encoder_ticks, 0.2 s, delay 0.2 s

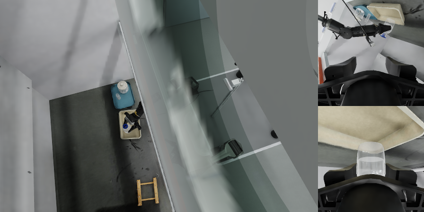R joints 18 135 -127 10 34 -10, 618 -81 97, 75 32 -58, -39 92 1, 55. L joints 8 98 -83 -82 67 66, 428 148 248, 48 -86 -20, 72 51 -47, 66. Camera 522 328 1325, -13 -37 -92, -94 33 0
2254,3583,605,2157,2435,1932,55,2138,3166,1103,1119,2811,2802,66

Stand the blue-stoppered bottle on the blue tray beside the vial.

2185,3406,880,1905,2311,2226,45,2138,3166,1103,1119,2811,2802,66
